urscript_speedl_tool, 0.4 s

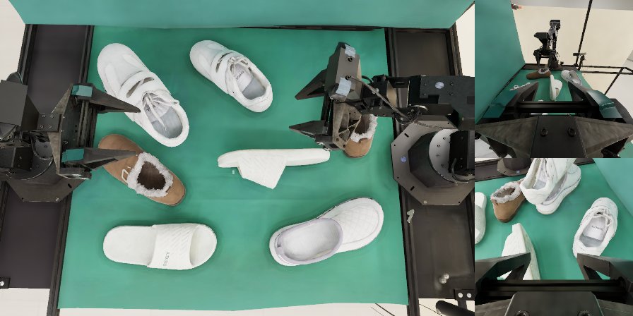R 117 571 213, -74 66 13, 21 5 98, 60. L -175 492 150, 100 6 -2, -1 -4 -100, 69. Camera 767, 0 98 21, 100 0 0

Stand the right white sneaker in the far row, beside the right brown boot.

speedl(in_tool([0.050, 0.100, 0.206, -0.36, -1.15, 0.68]), a=5) # right
rq_move(114) # right
speedl(in_tool([0.000, 0.000, 0.000, 0.00, 0.00, 0.00]), a=5) # left
rq_move(0) # left
